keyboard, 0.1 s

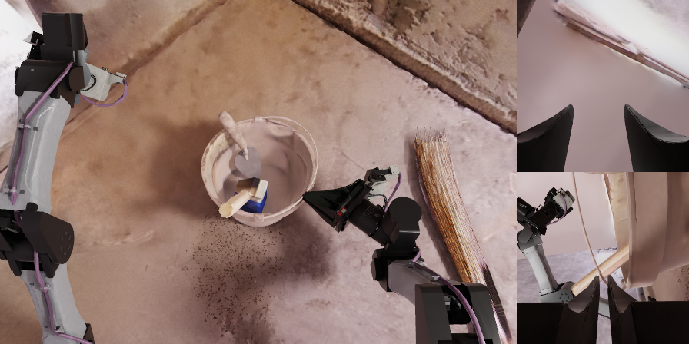R 106 855 381, -75 6 66, -1 99 -11, 8. L -447 696 607, -58 55 60, -32 53 -79, 50. Camera 1039, 0 89 45, 100 0 0

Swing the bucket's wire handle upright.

R> x1
